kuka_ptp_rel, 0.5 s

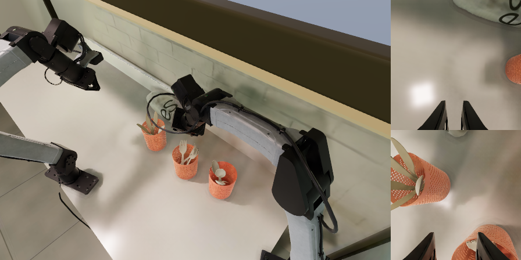R joints 62 117 107 -47 2 44, 252 60 183, 30 47 -83, 35 -86 -36, 35. L joints -3 62 76 -74 0 0, 239 389 267, 49 -2 -87, -5 -100 0, 15. Camera -171 -170 713, 61 26 -75, 39 -92 0

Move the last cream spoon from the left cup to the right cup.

R: PTP_REL {A1 -5.82, A2 7.64, A3 4.36, A4 4.41, A5 -16.07, A6 0.23}
R: GRIP(44.0)
L: GRIP(15.5)
